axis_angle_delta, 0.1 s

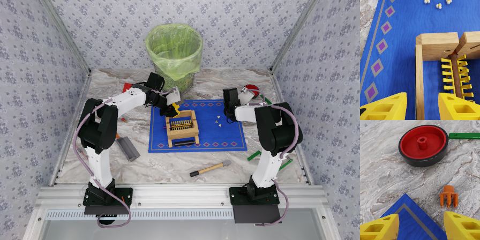R 450 -307 59, 66 -47 -59, -68 -71 -19, 43. L 385 16 96, 7 -70 -71, -99 -10 0, 29. Camera -112 -2 853, 50 0 -87, 0 -100 -1

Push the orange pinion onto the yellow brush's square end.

right position: -1.3 -3.0 -1.4; rotation: -0.84 0.39 -0.37 12.3; gripper: 4.4
left position: 0.0 0.0 0.0; gripper: 2.9
